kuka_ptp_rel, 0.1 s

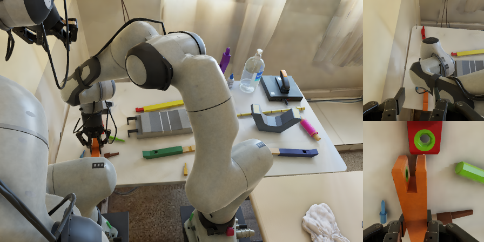R joints 30 39 14 -105 13 119 32, 341 213 20, -50 -1 -87, 2 -100 0, 31. L joints 10 -63 -4 -139 -5 101 2, 312 223 530, 42 4 -90, 9 -100 0, 48. Camera -317 -1 922, 66 -13 -74, -12 -99 7

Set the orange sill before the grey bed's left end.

R: PTP_REL {A1 -0.41, A2 -1.73, A3 0.05, A4 -1.12, A5 0.17, A6 -0.72, A7 -0.24}
R: GRIP(0.0)
L: GRIP(47.7)
